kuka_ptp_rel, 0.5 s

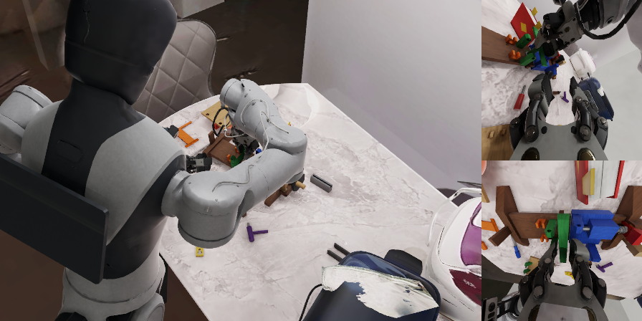R joints -5 -81 -7 -59 18 57 53, 509 -36 92, 14 2 -99, -13 -99 -4, 24. L joints 67 -49 -25 -94 6 -18 18, 388 22 129, 64 -76 -3, -44 -39 81, 29. Camera -613 -669 1398, 60 35 -72, 50 -87 0

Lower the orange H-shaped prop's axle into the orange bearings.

R: PTP_REL {A1 12.03, A2 0.56, A3 -12.07, A4 -5.47, A5 20.78, A6 0.51, A7 -7.19}
R: GRIP(24.6)
L: PTP_REL {A1 -4.11, A2 10.11, A3 -1.38, A4 -6.84, A5 -5.87, A6 9.88, A7 -12.88}
L: GRIP(29.4)
